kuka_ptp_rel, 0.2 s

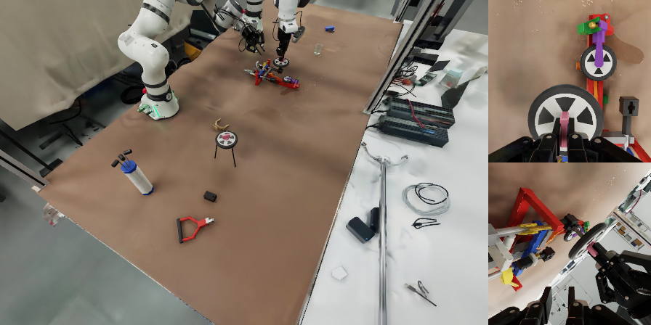R joints 83 48 0 -84 -62 86 0, 300 42 144, 84 -46 -31, 53 55 64, 23. L joints -31 26 -20 -108 13 132 -56, 428 52 128, 1 0 -100, 0 -100 0, 10. Camera 855 -1124 852, -29 49 -82, 87 49 -2

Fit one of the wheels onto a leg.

R: GRIP(24.3)
L: PTP_REL {A1 -0.02, A2 0.16, A3 0.03, A4 0.05, A5 0.03, A6 0.07, A7 -0.01}
L: GRIP(0.0)
